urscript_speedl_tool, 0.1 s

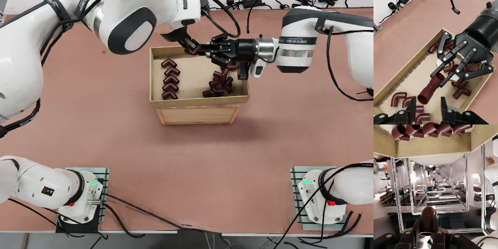R 38 640 481, -100 -1 3, -3 -8 -100, 22. L -12 592 462, 28 93 26, 70 -1 -71, 41. Camera 1047, -2 95 32, 100 2 0

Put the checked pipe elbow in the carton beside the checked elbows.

speedl(in_tool([0.005, 0.000, 0.001, 0.00, 0.00, 0.00]), a=5) # right
rq_move(255) # right
speedl(in_tool([0.003, 0.003, 0.001, -0.01, -0.01, 0.02]), a=5) # left
rq_move(138) # left
